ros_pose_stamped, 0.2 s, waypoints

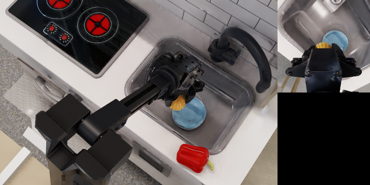R 315 -21 48, 0 0 -100, 75 -66 0, 33. Camera 70 -106 763, 27 21 -94, 61 -79 0
pose: {position: {x: 0.3152, y: -0.0209, z: 0.0478}, orientation: {x: -0.911, y: -0.413, z: 0.002, w: 0.001}}
gripper: {position: 0.0329}

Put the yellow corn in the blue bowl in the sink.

pose: {position: {x: 0.3247, y: -0.0416, z: 0.0395}, orientation: {x: -0.915, y: -0.402, z: -0.005, w: 0.003}}
gripper: {position: 0.0146}
